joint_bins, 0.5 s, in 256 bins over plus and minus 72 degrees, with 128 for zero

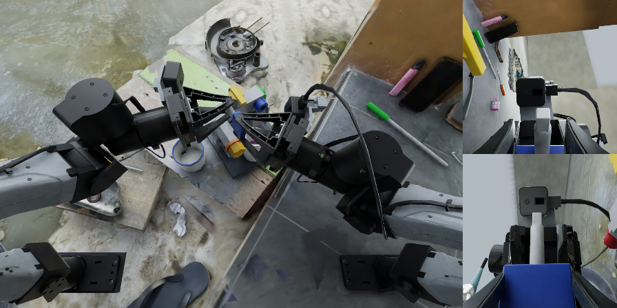R joints 47 81 26 60 -16 89, 239 -21 376, 44 89 10, 8 7 -99, 45. L joints -39 85 38 46 32 -84, 273 11 380, 32 -95 -1, -9 -4 100, 36. Camera 54 0 692, 39 0 -92, 0 -100 0

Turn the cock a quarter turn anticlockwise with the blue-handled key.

97 120 118 122 88 127 0 143 108 127 79 147 180 129
